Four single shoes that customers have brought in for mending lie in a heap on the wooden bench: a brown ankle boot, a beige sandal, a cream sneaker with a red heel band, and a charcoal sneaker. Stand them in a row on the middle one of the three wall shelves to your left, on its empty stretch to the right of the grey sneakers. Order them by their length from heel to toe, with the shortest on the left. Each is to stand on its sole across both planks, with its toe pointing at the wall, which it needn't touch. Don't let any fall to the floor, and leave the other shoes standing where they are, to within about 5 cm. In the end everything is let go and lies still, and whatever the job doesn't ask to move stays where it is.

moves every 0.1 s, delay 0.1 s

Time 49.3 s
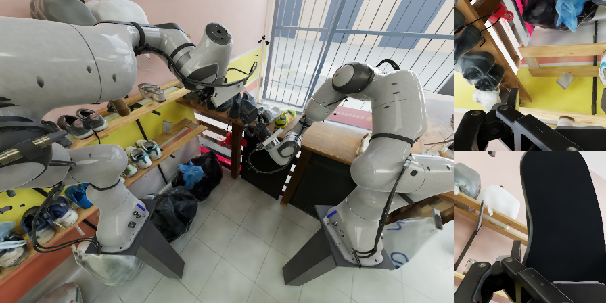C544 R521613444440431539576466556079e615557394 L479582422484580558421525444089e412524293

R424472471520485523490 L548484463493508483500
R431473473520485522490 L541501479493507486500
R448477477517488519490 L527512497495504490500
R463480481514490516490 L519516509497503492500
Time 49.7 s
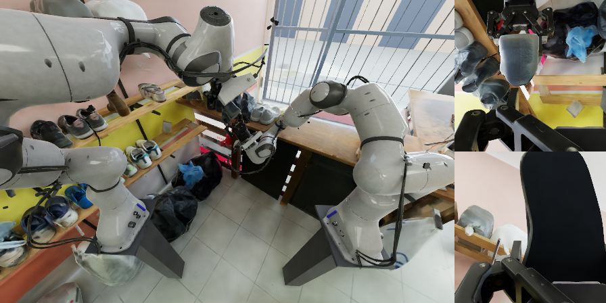C544 R496608438450416520574470560079e600573397 L492580410498585553421531448089e406523292

R482484485510492512490 L514510511499502494500
R496486489507493509490 L510503510501501494500
R504487490505494507490 L509496507502501495500
R506486490504494505490 L508492506503500495500
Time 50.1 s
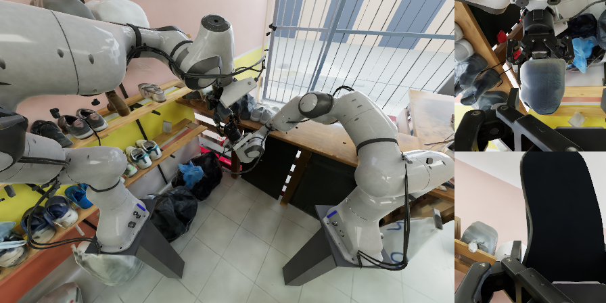C544 R488607436456411512575471560079e593582396 L494586411502587549421531448089e406520296

R506484488504494505490 L507491505504500496500
R505484487503493505490 L507491505504500496500
R504486489502494503490 L505492504503500497500
R502490493501496502490 L502494503503499498500
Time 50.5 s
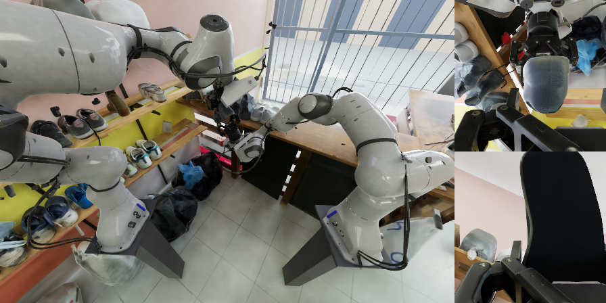C544 R489605435459409509574472561079e593583396 L495585412504587550421533448089e406520297

R501494495 L500495502
R500496498 L499497501
R500497499 L498498500
R499498499
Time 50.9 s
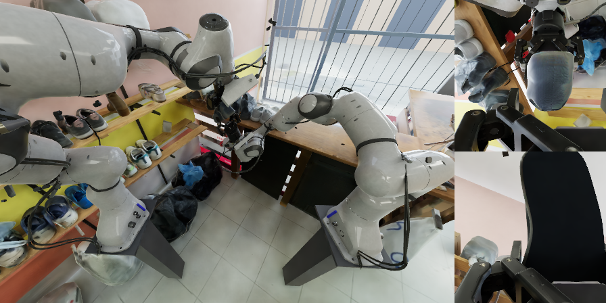C544 R490603434460409507573473563079e593583396 L496583412505585552422536449089e407521295

hold
L499502500
hold
R500502499
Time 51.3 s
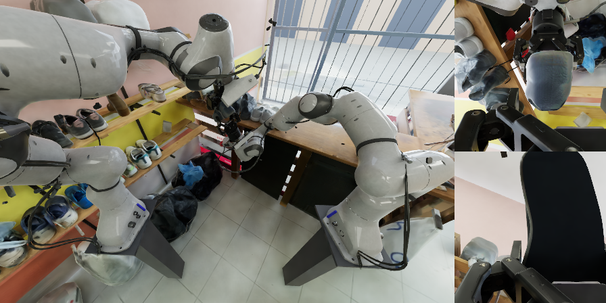C544 R490603434460408507573473563079e593582396 L496583412505585552422536449089e407521294

hold
hold
hold
hold
